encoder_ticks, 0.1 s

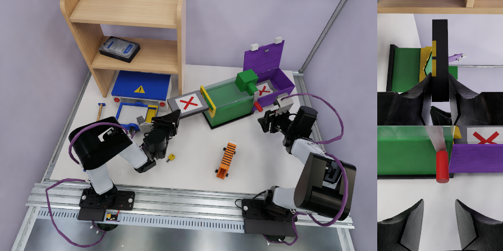R joints -15 76 29 18 -38 -19, 352 -301 119, 83 41 -38, 45 -90 1, 45. L joints -50 101 21 77 -45 -92, 324 67 152, 100 -9 -3, 3 0 100, 20. Camera -180 0 888, 52 2 -85, 6 -100 2
1878,2916,2380,2251,1619,1830,45,1480,3193,2284,2927,1539,1003,20

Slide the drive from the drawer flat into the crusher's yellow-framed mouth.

1878,2916,2380,2251,1619,1830,45,1472,3204,2294,2918,1533,1000,0
